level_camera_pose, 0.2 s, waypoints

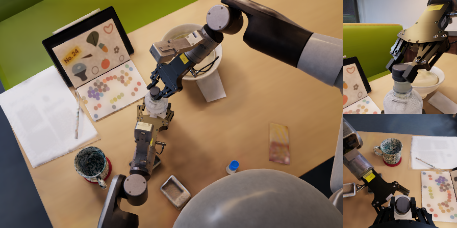R -40 907 397, -65 64 -41, -53 0 85, 28. L -42 1005 390, 19 17 97, 98 0 -19, 64. Camera 1114, 0 94 34, 100 0 0
R490727349435564459447500585028 L489751348519517597598500481064

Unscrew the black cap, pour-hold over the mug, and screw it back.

R490729349435564459447500585000 L489751348518517597598500481024
